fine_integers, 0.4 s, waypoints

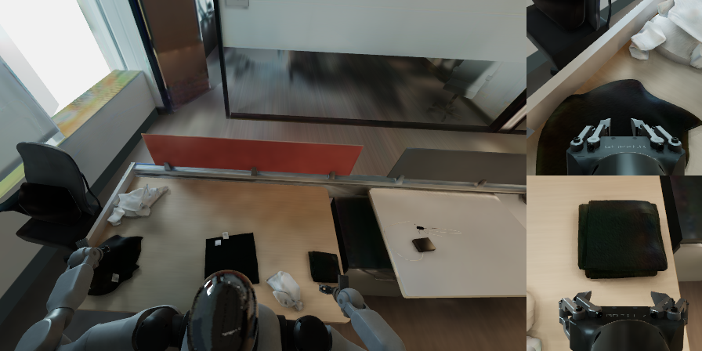R 271 -442 63, 42 -1 -91, -4 -100 -1, 91. L 380 799 117, 46 35 -81, 61 -79 1, 32. Camera -79 -62 1328, 66 0 -75, 4 -100 3
27076,-44220,6276,-30647,665,-6807,9127,37974,79880,11680,-26682,-9179,-8559,3192

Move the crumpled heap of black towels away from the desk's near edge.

27442,-44421,5160,-30704,528,-6851,8988,37707,80092,10470,-26670,-9191,-8491,3158
